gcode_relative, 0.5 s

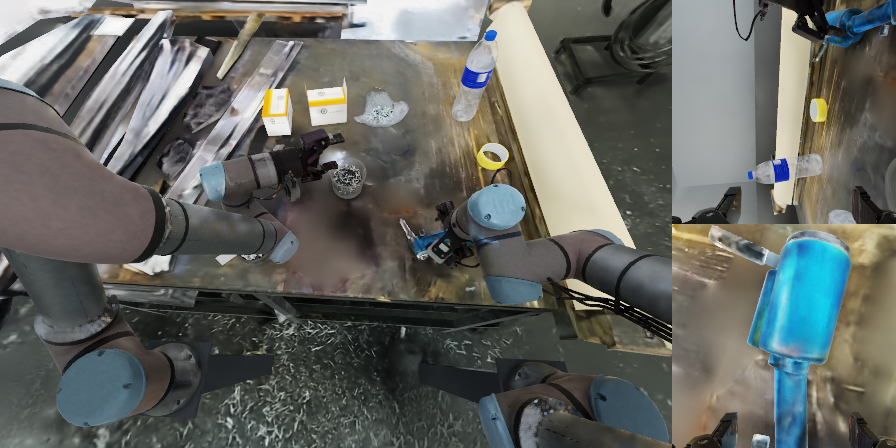R 376 -250 81, 25 -8 -96, -92 -32 -21, 88. L 524 44 240, 47 -87 -17, -5 17 -98, 88. Camera 71 23 760, 44 4 -90, 5 -100 -2

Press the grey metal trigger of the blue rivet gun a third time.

T1 G91 G1 X0.0 Y0.0 Z0.0 A0.0 B0.0 C0.0 S87.6
